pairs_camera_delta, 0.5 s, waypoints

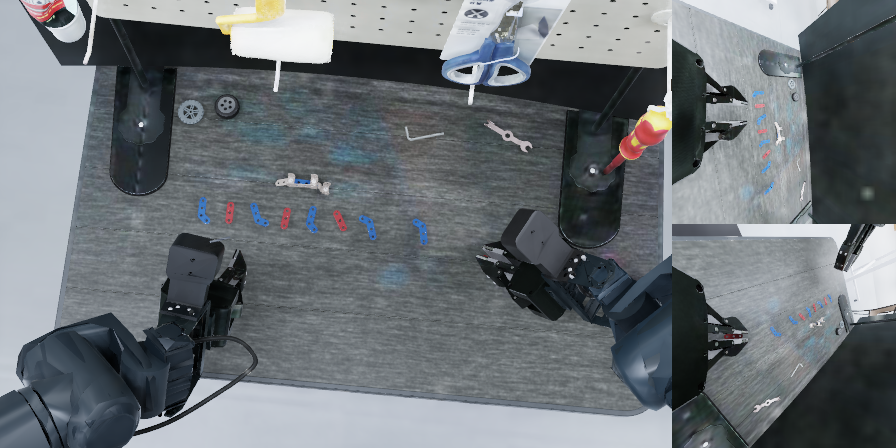R 193 44 1225, -52 -17 83, 57 -80 19, 9. L -136 46 1184, 17 -49 86, 97 23 -6, 26. Camera 1245, 0 -24 -97

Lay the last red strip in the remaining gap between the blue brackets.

R: position x=-66 y=-27 z=+14 rotation rx=-0.2 ry=+4.6 rz=+18.3 grip=-4 | L: position x=+0 y=+0 z=+0 grip=-1
